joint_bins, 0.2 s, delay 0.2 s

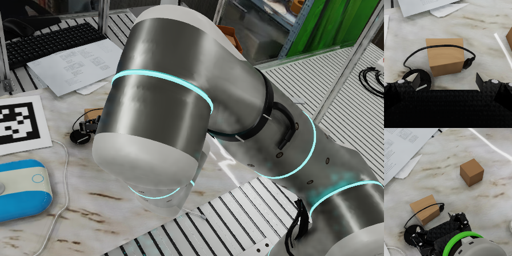R joints 69 -55 -34 139 13 121 51, 620 135 63, 68 -18 -71, -25 -97 0, 80. Camera -33 464 831, 49 -52 -70, -54 -81 23

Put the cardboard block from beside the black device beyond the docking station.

127 128 128 128 128 128 128 218
